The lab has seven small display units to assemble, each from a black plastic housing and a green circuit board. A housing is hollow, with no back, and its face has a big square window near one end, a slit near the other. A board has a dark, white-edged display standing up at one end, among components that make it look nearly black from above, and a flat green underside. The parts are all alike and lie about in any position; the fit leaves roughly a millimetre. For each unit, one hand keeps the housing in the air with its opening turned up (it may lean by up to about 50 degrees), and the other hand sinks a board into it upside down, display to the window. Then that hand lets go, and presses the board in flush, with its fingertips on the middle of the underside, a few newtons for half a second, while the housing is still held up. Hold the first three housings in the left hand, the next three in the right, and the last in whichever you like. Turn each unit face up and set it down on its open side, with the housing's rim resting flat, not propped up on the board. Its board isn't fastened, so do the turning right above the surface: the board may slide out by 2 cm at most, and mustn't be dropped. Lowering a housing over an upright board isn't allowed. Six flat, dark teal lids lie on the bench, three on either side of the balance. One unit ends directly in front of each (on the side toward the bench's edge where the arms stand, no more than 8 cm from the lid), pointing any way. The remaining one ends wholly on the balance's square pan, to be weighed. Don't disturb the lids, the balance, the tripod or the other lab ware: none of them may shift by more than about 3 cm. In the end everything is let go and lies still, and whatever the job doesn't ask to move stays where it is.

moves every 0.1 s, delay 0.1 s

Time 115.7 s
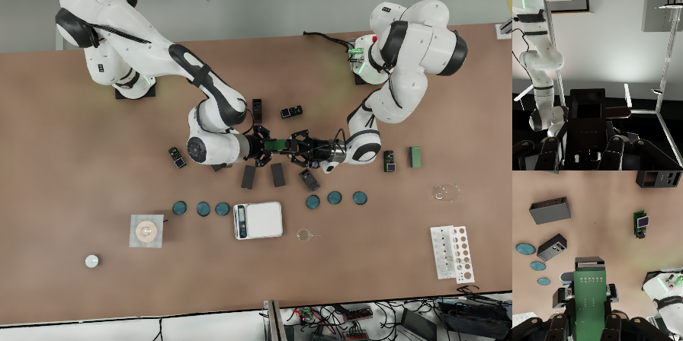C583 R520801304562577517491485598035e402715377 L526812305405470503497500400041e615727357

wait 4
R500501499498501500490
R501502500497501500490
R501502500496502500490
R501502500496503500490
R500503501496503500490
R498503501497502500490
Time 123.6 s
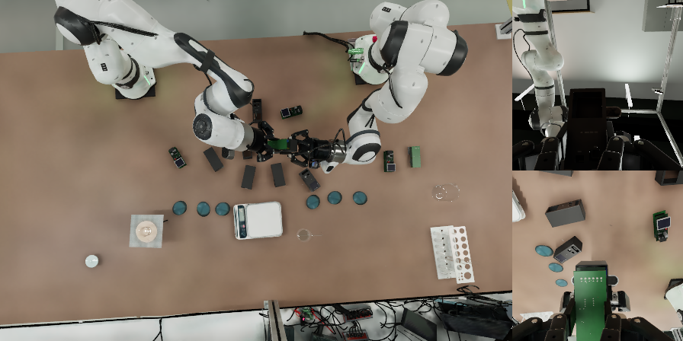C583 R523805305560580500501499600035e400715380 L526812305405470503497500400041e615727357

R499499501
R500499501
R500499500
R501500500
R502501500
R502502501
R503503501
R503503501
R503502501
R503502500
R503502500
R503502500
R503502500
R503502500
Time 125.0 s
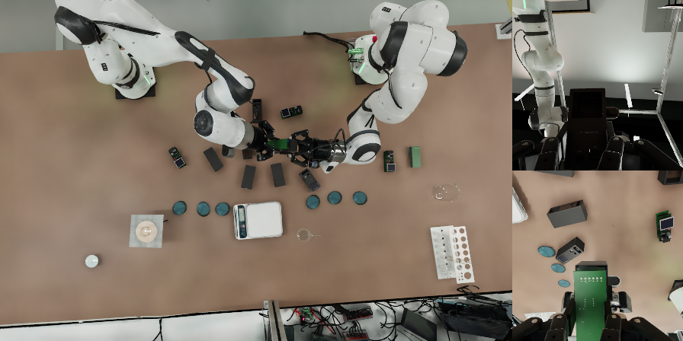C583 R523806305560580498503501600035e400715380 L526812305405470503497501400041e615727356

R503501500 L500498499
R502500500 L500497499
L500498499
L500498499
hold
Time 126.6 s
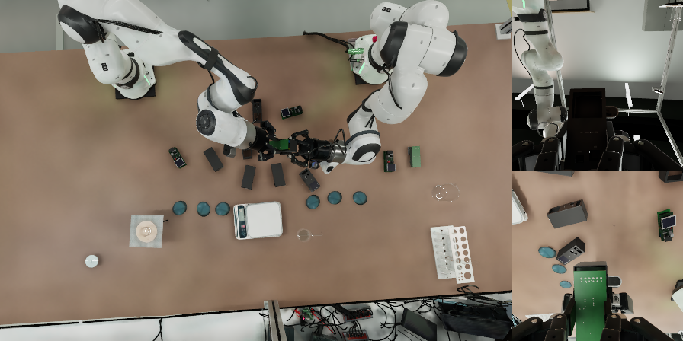C583 R524807305560580497504501600035e402715381 L526812305405470503497500400041e615727356

R501498499500499500520
R500497498499499499511 L500502501
R500497497 L500502502
R499498498 L500503502
R498499498 L500503502
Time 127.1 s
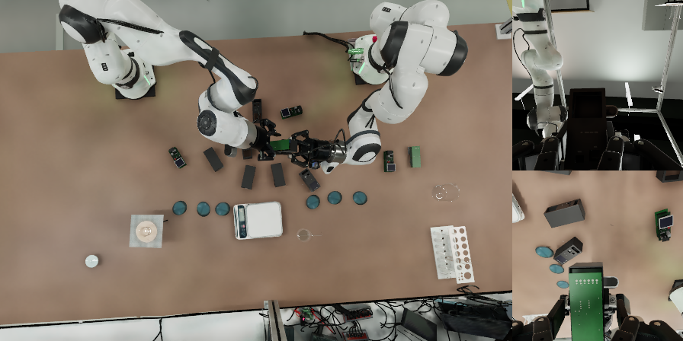C583 R525807306560580498503500600062e402715381 L526811305405470503497500400041e616727356

R499499498 L500503502
L500502502
L500502501
hold
hold
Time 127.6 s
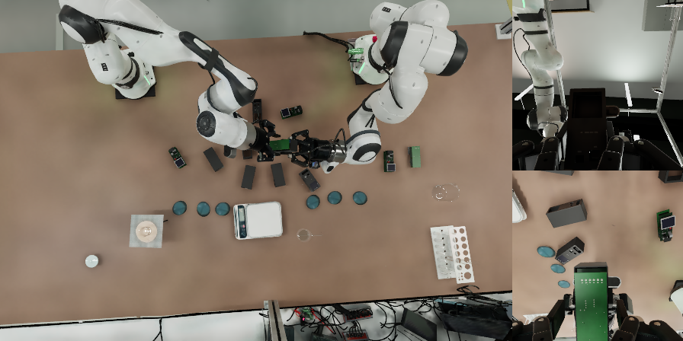C583 R524807305560580498503500600062e402715381 L526812305405470503497500400041e616727356

R498497501
R496494501
R491488502500500499460
R487483502501500498460
R485483502501500498460
R484487503502500497460
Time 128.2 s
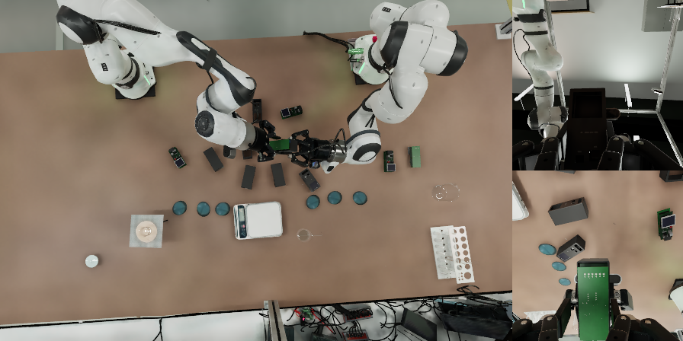C583 R524804304561579498502501600045e401715380 L526812305405470503497500400041e616727356

R486493505502500498460
R489498506501500499469
R491501506500500500478
R493503505500500501487
R494503505
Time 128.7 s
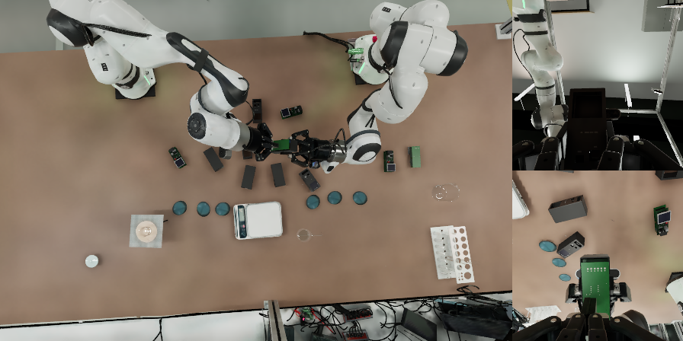C583 R521801304563578499503499600002e396713378 L526812305405470503497500400041e616727356

R494503505
R495501504
R496500503
R498499502
hold
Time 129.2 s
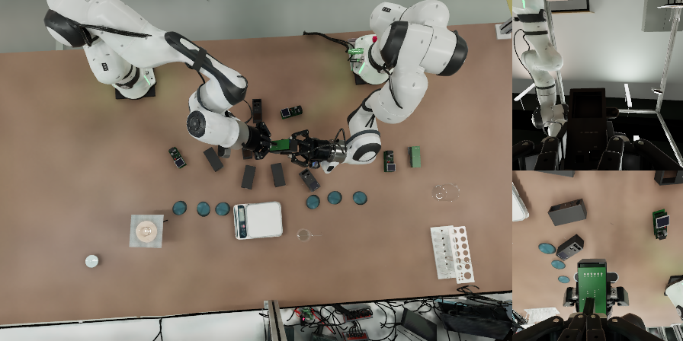C583 R520802305562578499502500600000e394713378 L526812305405470503497500400041e616727356

hold
hold
hold
hold
hold
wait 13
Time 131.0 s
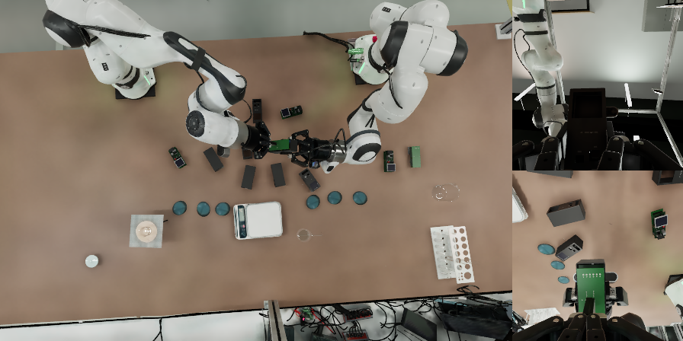C583 R520802305562578499502499600000e394713378 L526812305405470503497500400041e616727356

hold
R502501499
R503503499
R505507500
R508510500
R510512500
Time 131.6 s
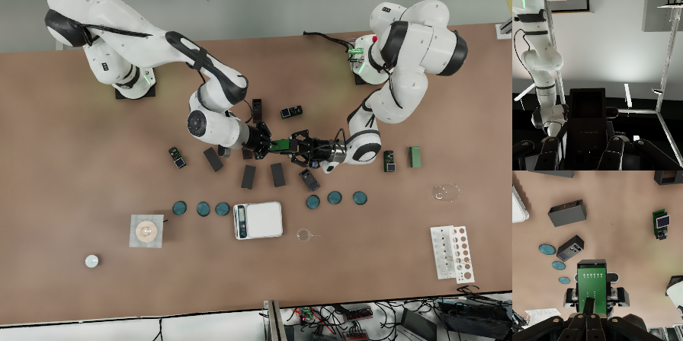C583 R520802305562579499503499600000e395713378 L526812305405470503497500400041e616727356

R511512500
R511511500
R509510500
R508509500
R508508501 L499498501
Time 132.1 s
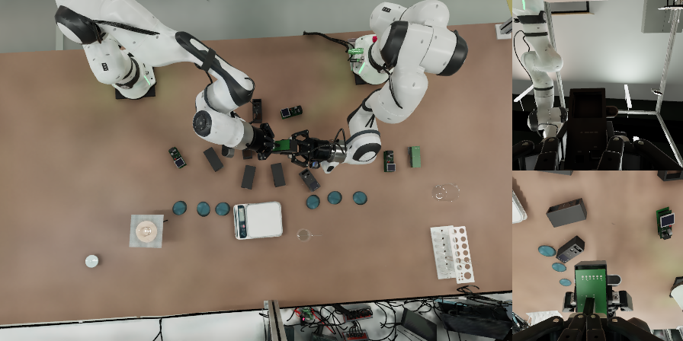C583 R523806305561579497504500600000e401715380 L526812305404471503497500400041e616727356

R508508502501497499500
R508507502501497499500
R507507502501497499500 L500498501
R507507503 L500498501
R506507503 L499497502
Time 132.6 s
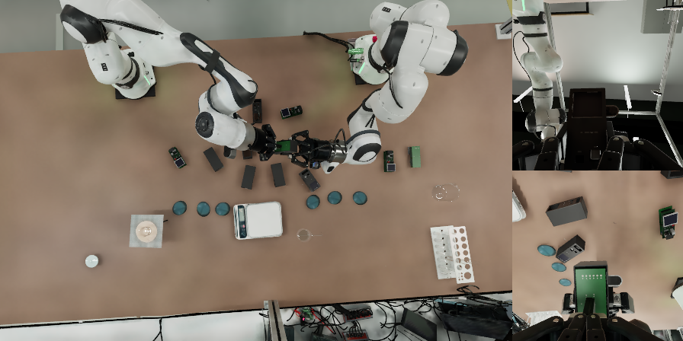C583 R525808304562579497504500600000e403716381 L526813305404471502498500400041e616727357

R506507504 L499497502
R505506504 L498497503
R505506505 L498497503
R505506505 L498497503
R505506505 L498497503
R505506505 L498497503
R505506505 L498497503
R505506505 L498497503
R505506505 L498497503
R505506505 L498497503
R505506505 L498497503
R505506505 L498497503
R505506505 L498497503
R505506505 L498497503
R505506505 L498497503
R505506505 L498497503
R505506505 L498497503
R502502505 L498497503
R498498505 L498497503
R489487504502498499540 L498497503
R480477504502498499540 L498497503
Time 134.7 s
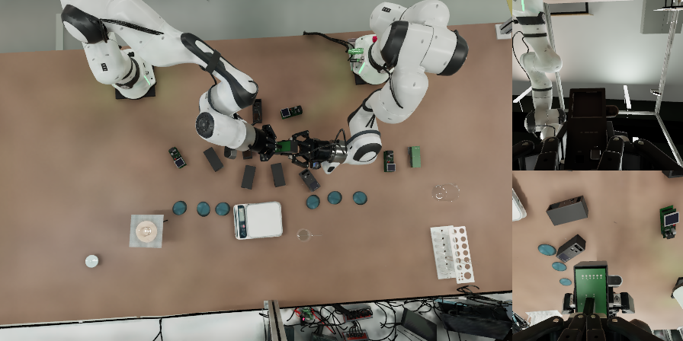C583 R525808304562579497504501600001e403716381 L527813304404471502498500400041e616727357

R471473499506500498540 L500498501499501502490
R464473496511501496540 L503500497
R460484490518502494540 L512505485496503502490
R458495485523503493539 L520509475493505504490
R466500487520503494530 L522513474493505504490
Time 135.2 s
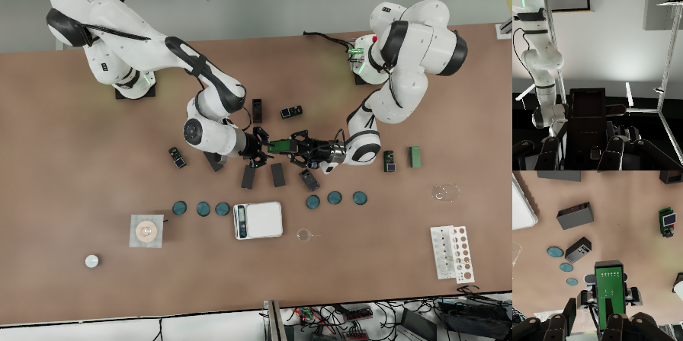C583 R516801298562578500508494600042e396713377 L526810304405469504496499400041e616727356

R473502486518502493522 L528520468492507503490
R479503487516502493513 L531525466491508503490
R481504485517502493500 L533527463489510504490
R486504486512502495500 L527525470491508503490
R486504482512502495500 L528527471490509502490
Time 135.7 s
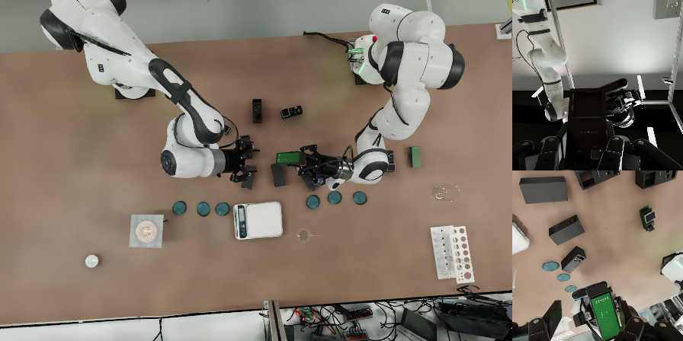C583 R505803290567573513513471595069e395714374 L534812293407466513490490401041e617735347

R486505481512502494500 L530528472490510501490
R483505479514503493500 L534528469488511500490
R485504481511502494500 L531525475490509500490
R484504481511502494500 L534527475490509499490
R483503481512502493500 L536528476490510497490
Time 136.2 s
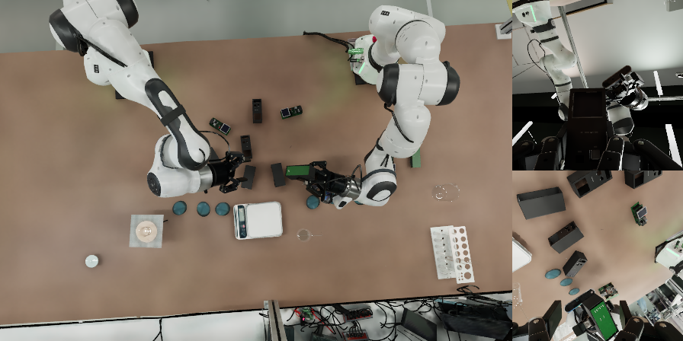C583 R497805283571567520517456588069e401716371 L543816282409468525481479404041e619746338

R481503479513503492500 L540530474489511496490
R485503483510502493500e510510481 L534527479491509497490
R485503483511503492500 L538528479492510495490
R485501485512503490500 L540530481493510493490
R482500484514504489500 L545532479492512491490
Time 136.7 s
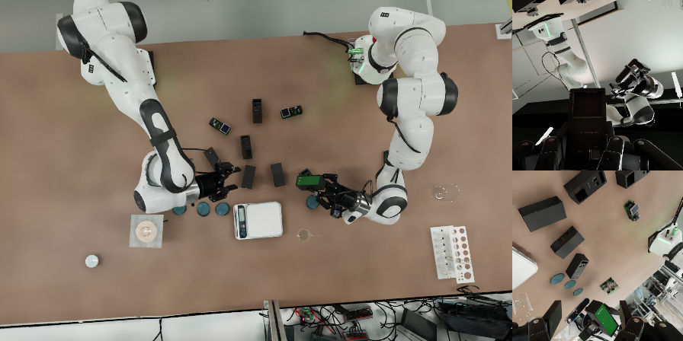C583 R489808277576560525519442579069e405720365 L553821273410475535473470409041e623755332

R485499486510503491500 L538528483493510493490
R484499486511503491500 L541529484494510491490
R485498488511504490500 L544532486494511489490
R483498488513504489500 L548534486493512487490
R487497490510504491500 L540529490495510490490
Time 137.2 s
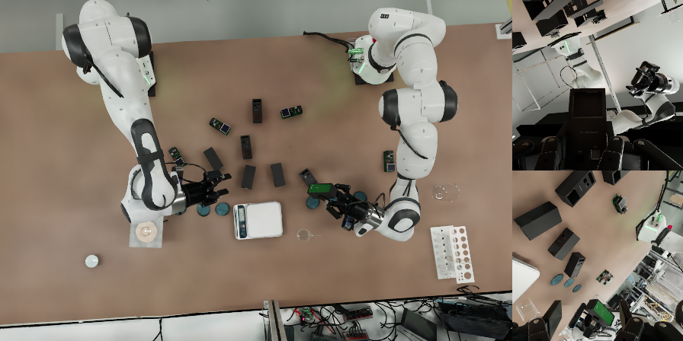C583 R481810272582549529518430569069e407723358 L564826266411488544462465414041e627763328

R485496490512505491500 L543530491495510489490
R485494491513505490500 L546532493495511487490
R484493492515506489500 L549534493495512485490
R481494492516507488500 L554535494495512484490
R480494492517508488500 L557536496495513482490
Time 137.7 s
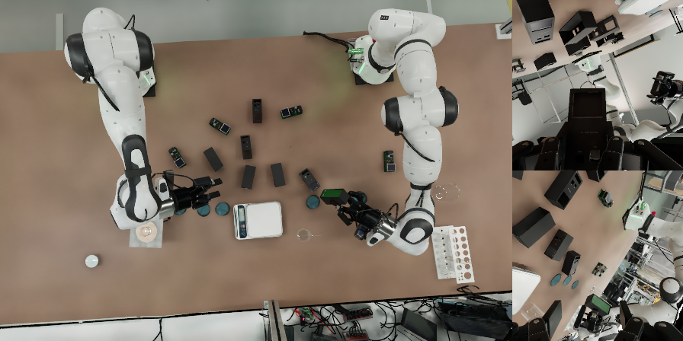C583 R473811269587539530517419556069e407726352 L577832261415504553449466421041e632771325

R482493494516508488500 L554535498496512483490
R482491495516509488500e486501486 L554536502496512482490
R482490496516510488500e485499488 L555536506496512481490
R484488497515509489500 L551535508497511482490
R483486497516510488500 L552533512498511481490
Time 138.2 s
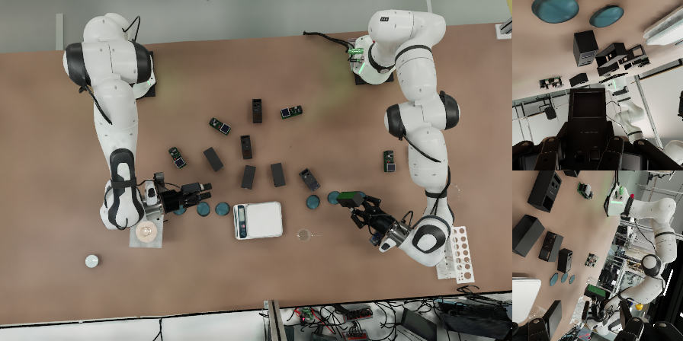C583 R466813266592527528515409539069e406728347 L592838260423522560436472428041e637779324

R483485497517511488500 L554533515498511481490
R486486498515510489500 L549530516498509483490
R484487498516511488500 L548529519498509484490
R482486498518512487500 L547528523499509484490
R483485498516512488500 L545526525499508484490
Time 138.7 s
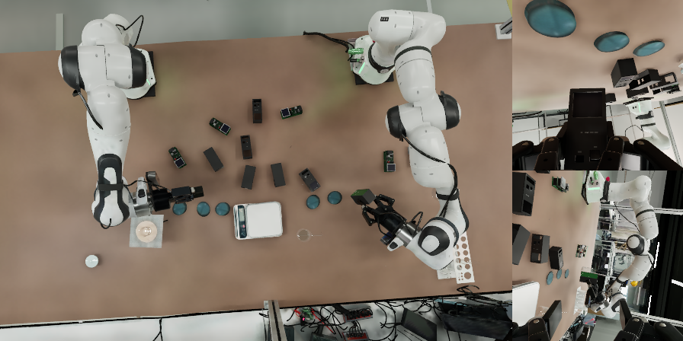C583 R459812265597513520510402516069e402729344 L608846263437541566424486436041e637779324

R484486498514511489500 L542524526499507484490
R490485499509508491500 L534523525496504486490
R495484500505505492500 L527521524494503487490
R499483501502503493500 L518520522492502489490
R501483500501503493500 L512520522490501490490
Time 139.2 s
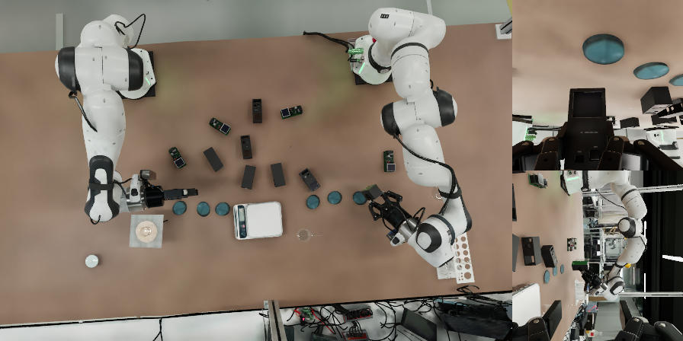C583 R453812265599506512505400501069e401729343 L618854267451555567419499441041e630773325

R501483500500503494500 L508520523489501491490
R501484500500503494500 L507520524488501491490
R500485501500502495500 L507519526488501491490
R499488501499501496500 L508518526487501491490
R499492501 L509516526487501491490
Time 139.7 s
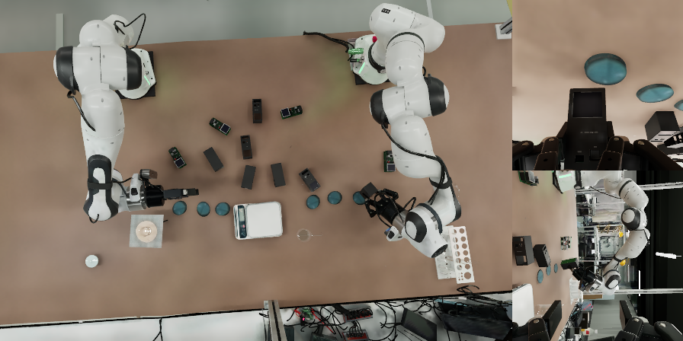C583 R454810265599501511501400499069e400728343 L617861268459571558419500442041e618759331

R499497500 L509515526487501490490
L509513526487501490490
R501503500 L509511526487502490490
R501504500 L510509526486502490490
R501504500 L510508525486502489490
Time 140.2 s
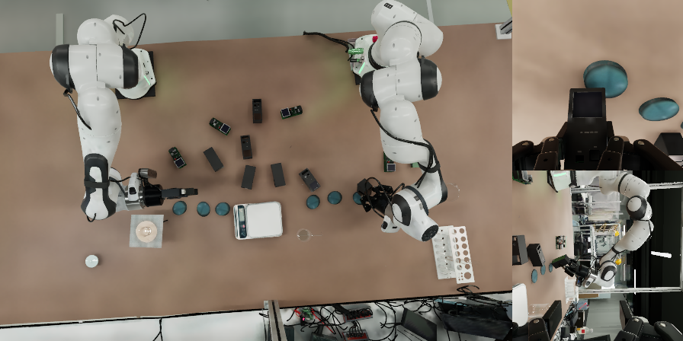C583 R454807265600499510499400500069e398727344 L615867271468584544419500441041e607747341

R500504499 L511506525486502489490
R500503499 L510505525485502489490
R500503499 L510505525485502488490
R500503499 L510506524485502487490
R500503499 L510507524485502487490
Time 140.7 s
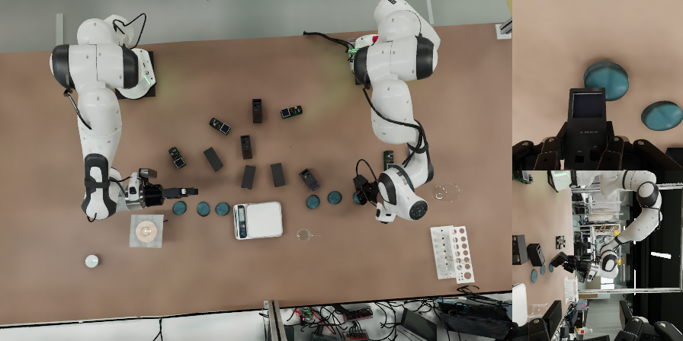C583 R454807265599499510499400500069e398727344 L614868273479594526419498441041e600737353

R500503499 L510507524486501486490
R500503499 L510508523486501486490
R500503499 L511508523486500486490
R500502499 L511508522486501486490
L511509522486500487490
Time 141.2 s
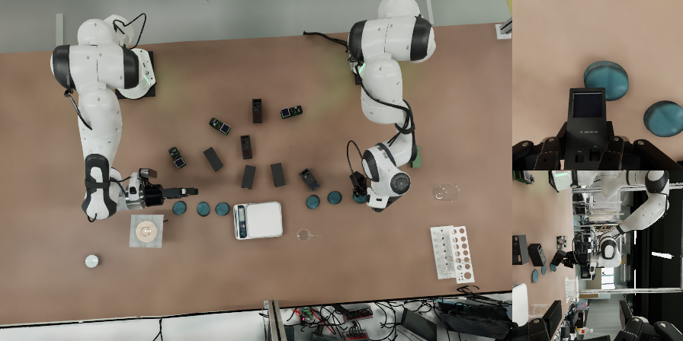C583 R454808265599499510499400500069e398727343 L612870276494600505419498442041e595730365

L512508519485500487490
L512507517485500487490
L512508516485499487490
L512508516485499487490
L512508513485499487490
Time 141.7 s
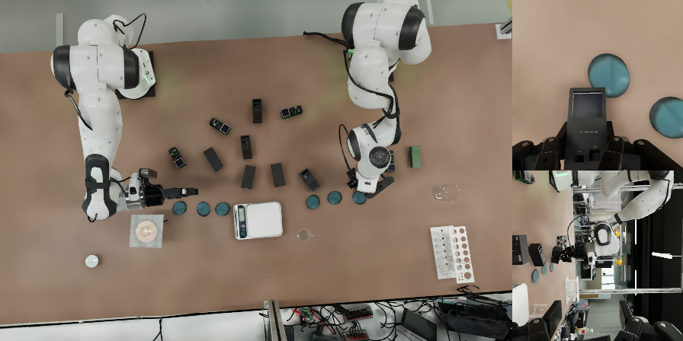C583 R454808265599500510500400501069e399727343 L611872280508599486418499442041e589729374

L512509510485500487490
L513508507486500487490
L514508505488500488490
L514508504489499488490
L514508503490499489490
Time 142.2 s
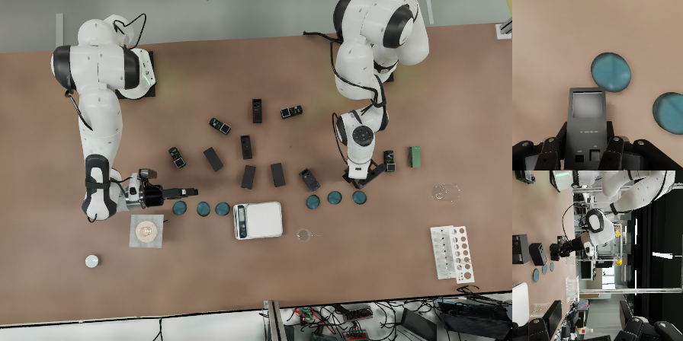C583 R454808265599500510500400501069e399727343 L610873282518593469418497442041e583731379

L514508503491499489490
L514508502491499489490
L515507502493500491490
L515507502494500492490
L515506502496500493490
